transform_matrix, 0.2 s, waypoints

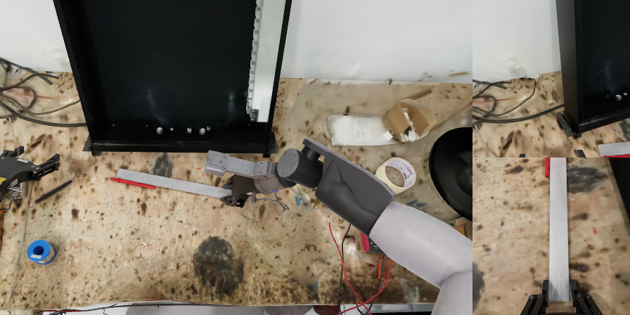R 430 -75 19, 10 48 -87, 98 -20 0, 26. L 464 330 152, 77 -21 -60, -26 -97 0, 70. Camera 137 -17 860, 42 -9 -90, -3 -100 9
right matrix: 0.175 0.979 0.102 0.430 0.852 -0.202 0.482 -0.075 0.493 0.002 -0.870 0.019; gripper: 0.026
left matrix: 0.582 -0.260 0.771 0.464 -0.157 -0.966 -0.207 0.330 0.798 -0.001 -0.603 0.152; gripper: 0.070

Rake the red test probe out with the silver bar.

right matrix: 0.137 0.987 0.081 0.410 0.864 -0.159 0.478 -0.077 0.485 0.004 -0.875 0.017; gripper: 0.000
